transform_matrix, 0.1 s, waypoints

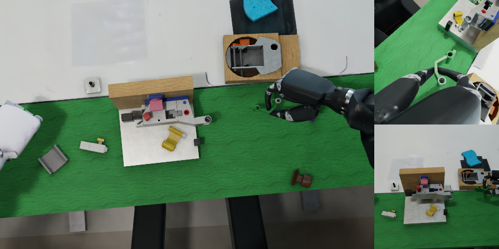R 471 -160 110, -29 59 -75, 79 59 16, 3, tips 7 102 169, 9 127 182, -6 94 121, -25 98 124, -43 98 120. L 449 338 124, 3 6 -100, 81 -58 -1, 12, tips 4 120 162, 5 158 166, 14 113 108, 34 116 106, 51 119 104. Camera 306 23 1218, 13 -1 -99, -5 -100 0
right matrix: -0.541 0.789 -0.291 0.471 0.546 0.593 0.592 -0.160 0.640 0.162 -0.751 0.110; gripper: 0.003; thumb: 0.007 0.102 0.169; index: 0.009 0.127 0.182; middle: -0.006 0.094 0.121; ring: -0.025 0.098 0.124; little: -0.043 0.098 0.120
left matrix: 0.580 0.814 0.026 0.449 0.812 -0.581 0.057 0.338 0.061 -0.012 -0.998 0.124; gripper: 0.012; thumb: 0.004 0.120 0.162; index: 0.005 0.158 0.166; middle: 0.014 0.113 0.108; ring: 0.034 0.116 0.106; little: 0.051 0.119 0.104

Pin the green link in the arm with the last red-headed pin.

right matrix: -0.527 0.749 -0.402 0.480 0.430 0.642 0.635 -0.092 0.733 0.162 -0.660 0.097; gripper: 0.000; thumb: 0.007 0.102 0.170
left matrix: 0.577 0.816 0.027 0.449 0.814 -0.578 0.056 0.338 0.061 -0.010 -0.998 0.124; gripper: 0.000; thumb: 0.004 0.119 0.162
